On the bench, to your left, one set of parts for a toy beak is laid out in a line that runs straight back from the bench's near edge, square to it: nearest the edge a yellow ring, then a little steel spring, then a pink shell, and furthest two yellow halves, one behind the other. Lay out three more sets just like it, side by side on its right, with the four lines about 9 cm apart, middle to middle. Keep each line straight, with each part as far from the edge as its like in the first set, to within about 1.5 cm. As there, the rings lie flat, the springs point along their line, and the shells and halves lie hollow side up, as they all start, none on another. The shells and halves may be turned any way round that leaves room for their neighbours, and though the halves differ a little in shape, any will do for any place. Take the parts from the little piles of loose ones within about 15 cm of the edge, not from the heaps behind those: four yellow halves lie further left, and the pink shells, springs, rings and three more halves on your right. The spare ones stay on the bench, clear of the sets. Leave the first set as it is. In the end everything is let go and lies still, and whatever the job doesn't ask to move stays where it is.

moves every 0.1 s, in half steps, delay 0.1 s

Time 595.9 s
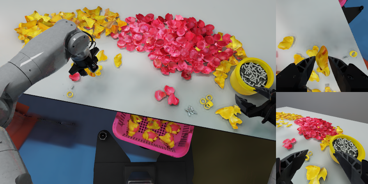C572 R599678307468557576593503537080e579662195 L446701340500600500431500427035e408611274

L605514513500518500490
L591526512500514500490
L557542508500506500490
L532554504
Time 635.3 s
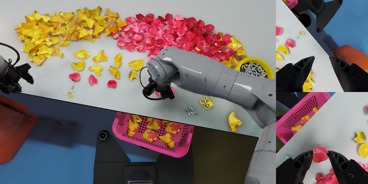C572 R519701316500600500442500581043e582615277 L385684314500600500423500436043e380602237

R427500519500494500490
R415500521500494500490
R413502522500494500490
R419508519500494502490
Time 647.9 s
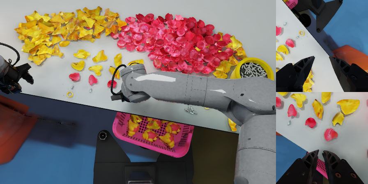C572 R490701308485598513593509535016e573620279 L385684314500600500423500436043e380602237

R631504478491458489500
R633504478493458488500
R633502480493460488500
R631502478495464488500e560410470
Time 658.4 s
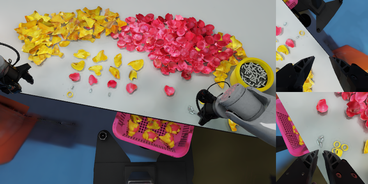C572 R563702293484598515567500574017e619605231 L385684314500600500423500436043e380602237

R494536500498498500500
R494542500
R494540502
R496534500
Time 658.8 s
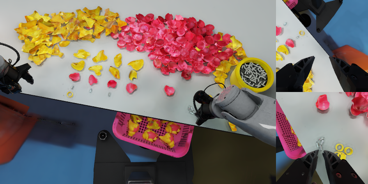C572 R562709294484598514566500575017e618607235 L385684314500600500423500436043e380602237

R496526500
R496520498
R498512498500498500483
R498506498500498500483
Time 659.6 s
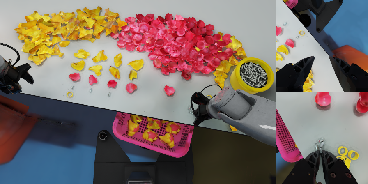C572 R561713295484598514566500575006e617609237 L385684314500600500423500436043e380602237

R500490496
R500478496
R500460502
R498448506
R498446506
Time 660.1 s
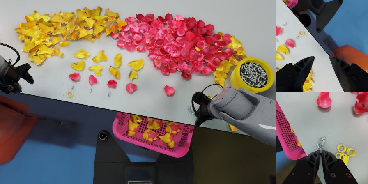C572 R561709294484598513566500575006e617607235 L385684314500600500423500436043e380602237

R498450506
R498470506
R498486506
R500496502
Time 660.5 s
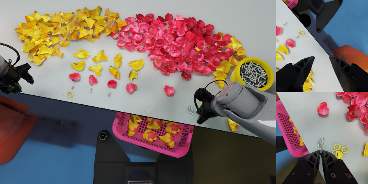C572 R561701294484598514566500575006e618605233 L385684314500600500423500436043e380602237

hold
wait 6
R478500503498506500495
R456500509498512500495
R429500515500518500495
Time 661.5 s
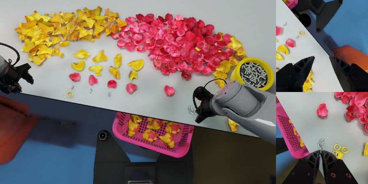C572 R558701295485598514569500573006e617606236 L385684314500600500423500436043e380602237

R415502517500524500495
R395502519500534500495
R381502524502544500495
R369502524500552500495e417542612
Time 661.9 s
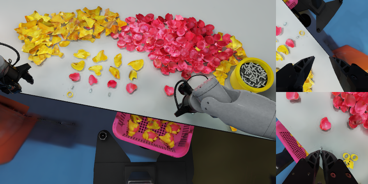C572 R541701299488598518584500554006e610612249 L385684314500600500423500436043e380602237

R363502525500554500495
R366502529500554500495
R363502527500554500495
R371504524500550500495
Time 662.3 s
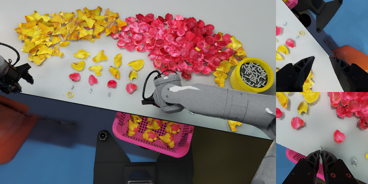C572 R515701305497598521599500515006e591620269 L385684314500600500423500436043e380602237

R375506520498544500495
R397518519498534500495
R413528516500526500495e402502528
R448544507500514500495e433494518
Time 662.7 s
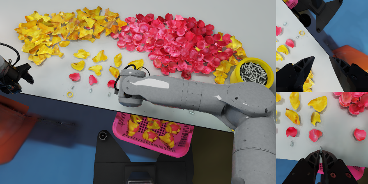C572 R492703310502598520599501486006e567626279 L385684314500600500423500436043e380602237

R474550508502504498495
R496546502
R498536498
R500520498500500500514e490490507
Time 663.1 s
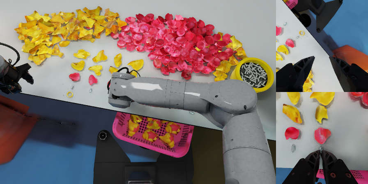C572 R487711311503598521598500482006e559627281 L385684314500600500423500436043e380602237

R502510498500500500507e493480508
R504500504
hold
hold
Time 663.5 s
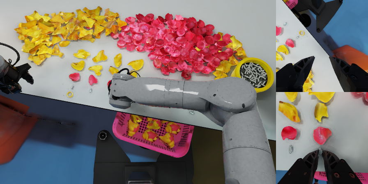C572 R487713311503598521598501481013e558625282 L385684314500600500423500436043e380602237

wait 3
R500484498
R500468496
R512450499500500500527
R524442498498500500527e529452510
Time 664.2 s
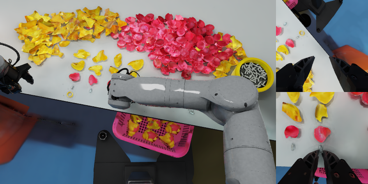C572 R487709310504598520598500482019e560623282 L385684314500600500423500436043e380602237

R554450503498502500515e552450503
R581462509500502500500
R609484507494502500500
R621494506492500503500
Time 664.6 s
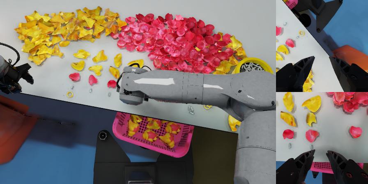C572 R499701310503598518598500481039e571615281 L385684314500600500423500436043e380602237

R633500508492504501500
R634502503492504501500
R635504505490504503500
R635504505490504503500
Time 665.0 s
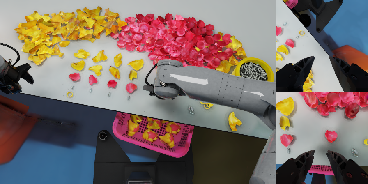C572 R524701310502599511598500481039e591611272 L385684314500600500423500436043e380602237

R637502507492504501500
R637502507492504501500
R633502508492504501500e552500435
R629502506494504500500e544504439
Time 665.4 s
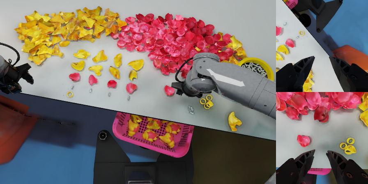C572 R551701311501600505598500481039e604608260 L385684314500600500423500436043e380602237

R610504503494504500500
R596504502494504500500
R572502503
R558500504
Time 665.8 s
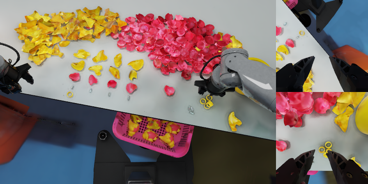C572 R572702312500600501598500479039e611608251 L385684314500600500423500436043e380602237

R530500502
R512500501
hold
hold
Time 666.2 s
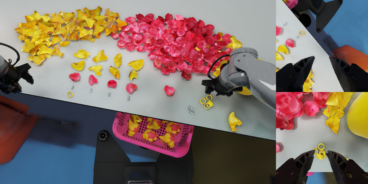C572 R577702312500600500598500478039e612608249 L385684314500600500423500436043e380602237

R500510500
R500522500
R500534500
R502542498
R502540496
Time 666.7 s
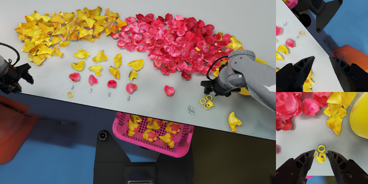C572 R577706313500600501598500479039e611609250 L385684314500600500423500436043e380602237

R502536496
R500526498
R500520496
R500510498498500500462
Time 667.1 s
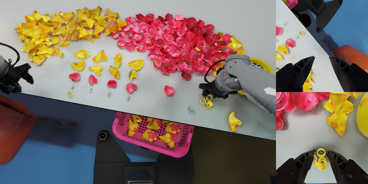C572 R577712312500600501598500479039e610611251 L385684314500600500423500436043e380602237

R502506498498500500462
R500502500500500500476
R500502500500502500478
R500502498500502500478
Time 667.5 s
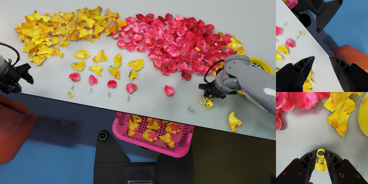C572 R577713312500600500598500479024e610612252 L385684314500600500423500436043e380602237

R500502498500500500478
R502490498
R502480498
R500460502
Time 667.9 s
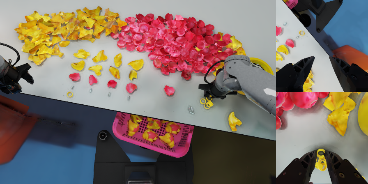C572 R577713312500600500598500478024e610611251 L385684314500600500423500436043e380602237

R498448504
R499444508
R500450506
R500468506
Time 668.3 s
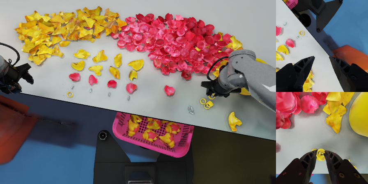C572 R577705311500600499598500478024e611609249 L385684314500600500423500436043e380602237

R500486506
R500496504
R500496502
R500496502
R500496502
hold
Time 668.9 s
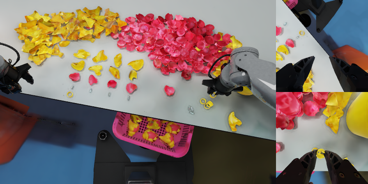C572 R577701312500600500598500478024e612608249 L385684314500600500423500436043e380602237

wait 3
R478500501
R454500501
R424500501502498502490
R412500500
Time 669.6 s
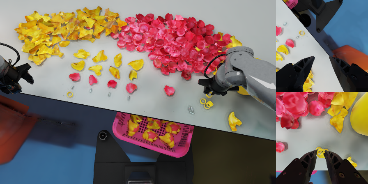C572 R571701312500600501597500478024e610608251 L385684314500600500423500436043e380602237

R390502499502498504490
R376502498502498506490
R366502497502496506490
R364502497504496504490e445538552
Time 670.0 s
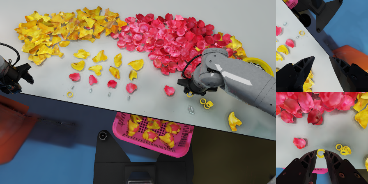C572 R549701312497600503597503478024e604611260 L385684314500600500423500436043e380602237

R362502497504496504490e437544552
R357504493503498508490
R359504495505498508490
R362502497504498506490
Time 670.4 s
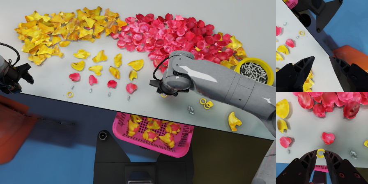C572 R522701312494600506598507479024e591617270 L385684314500600500423500436043e380602237

R362502497504496504490
R362502497504496506490
R362502497504498506490
R362502499504500506490
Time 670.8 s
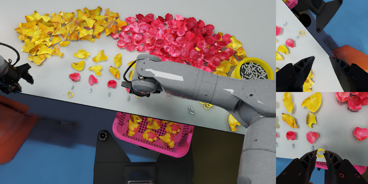C572 R494701312490599509598511481024e573621279 L385684314500600500423500436043e380602237

R362502497504498506490
R362502497504498504490
R362504497502498504490
R364504497502500506490
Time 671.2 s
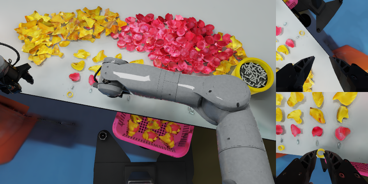C572 R467701312487598512597515482024e550624283 L385684314500600500423500436043e380602237

R382514498
R398524497502500502490
R434542498
R462554496
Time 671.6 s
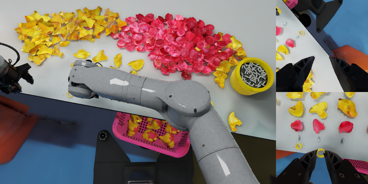C572 R444704312485598514597518483024e529625279 L385684314500600500423500436043e380602237

R488550499e475528478
R496538494e489526483
R497520492498500502514
R496508496500500502507
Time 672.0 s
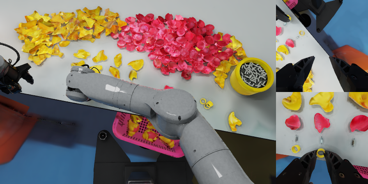C572 R442712312485598514597517483024e522629275 L385684314500600500423500436043e380602237

R498502500500500502505
hold
hold
hold
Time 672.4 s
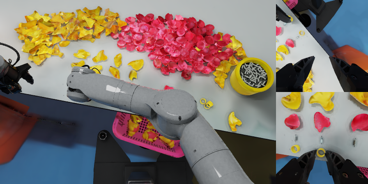C572 R441712312484598514597518483031e523629275 L385684314500600500423500436043e380602237

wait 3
R502484498
R502466498
R522448499500498498509
R540438499500494498509
R578452503500490498506
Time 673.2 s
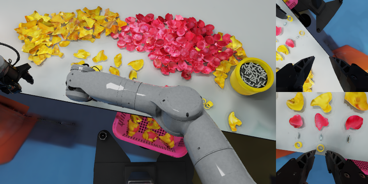C572 R444705310485598513597517484036e528628278 L385684314500600500423500436043e380602237

R608468503500488498500
R632488502498484494500
R636496499498480494500
R640502501498480494500
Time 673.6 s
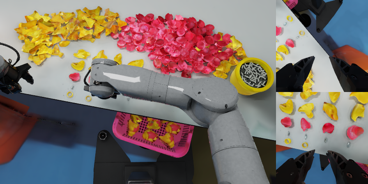C572 R465700310485598510599515495039e549625282 L385684314500600500423500436043e380602237

R642502499496480494500
R642502499497478492500
R642502499497476492500
R640502499497476492500
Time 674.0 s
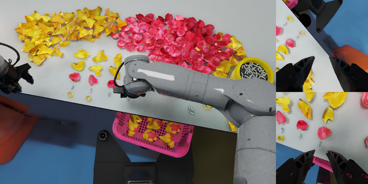C572 R493701309488599505599511511039e573622279 L385684314500600500423500436043e380602237

R642502501497478492500
R642502499497478492500
R642502499499480492500
R640502499499480492500
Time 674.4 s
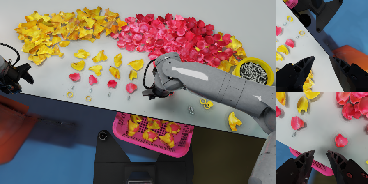C572 R521701309493600502596507528039e591617270 L385684314500600500423500436043e380602237

R640502497497480492500
R638502497500484494500
R634502495500486494500
R618502494498488494500e531406478
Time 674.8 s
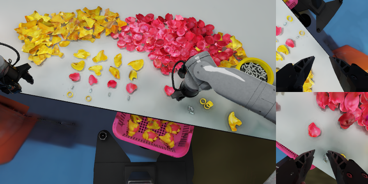C572 R548702308496600501590503542039e604612259 L385684314500600500423500436043e380602237

R612494503501490492500
R587494509504494494500
R566498500500496496500e511470485
R534498500e504480496
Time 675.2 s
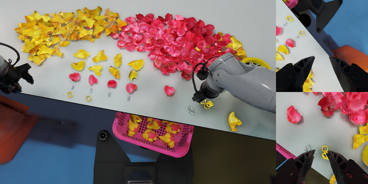C572 R567702308499600500587501549039e609600254 L385684314500600500423500436043e380602237

R516496505
R502498504
hold
hold
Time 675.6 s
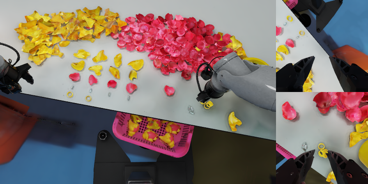C572 R570702308500600500587500550039e609598254 L385684314500600500423500436043e380602237

R502512502
R502522502
R500536496
R500542496e484494525
R502540494e480488527
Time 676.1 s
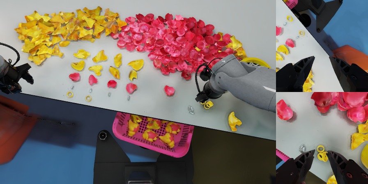C572 R569707308499600501587500549039e608599256 L385684314500600500423500436043e380602237

R506530498
R502522500
R502520498
R502512498500500500461
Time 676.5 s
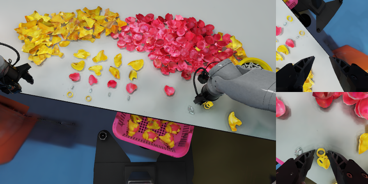C572 R570712308500600501587500550039e605598260 L385684314500600500423500436043e380602237

R502504498500502500461e493490508
R500502498500500500476e493488508
R502500498498498498478
R500500498498500500478
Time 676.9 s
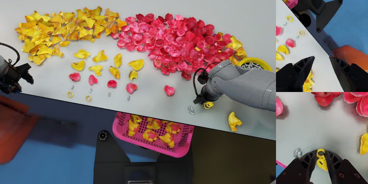C572 R570713308500600501587500549023e604597261 L385684314500600500423500436043e380602237

R500500498500500500478
R500490500
R500478500
R502460502
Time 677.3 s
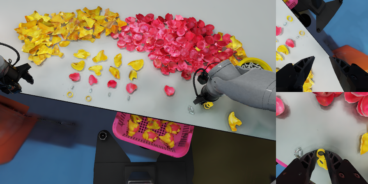C572 R570712308500600500587500549023e605596260 L385684314500600500423500436043e380602237

R500450502
R500448506e500456494
R498450506e494452498
R502468506
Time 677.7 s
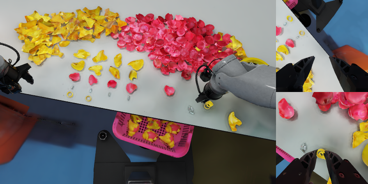C572 R570704308500600500587500549023e606592258 L385684314500600500423500436043e380602237

R502488504
hold
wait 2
R478498499
R454500501
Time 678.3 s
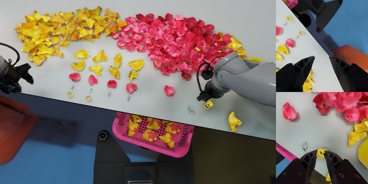C572 R569701308500600500587500549023e605588259 L385684314500600500423500436043e380602237

R426500501
R414500499e449482551
R392500499e432482560
R384500501
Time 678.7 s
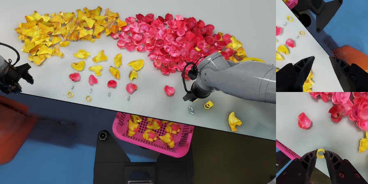C572 R554701308500600500588500548023e597587266 L385684314500600500423500436043e380602237

R370500500
R366502499
R364500501
R364500501
